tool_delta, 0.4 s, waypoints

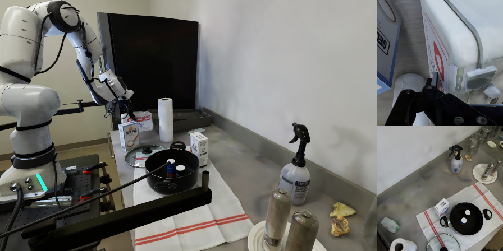R -360 411 1197, 32 90 31, -40 -17 90, 83. Camera 564, 0 36 93, 100 0 0

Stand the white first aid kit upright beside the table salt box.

R496507530496499499460
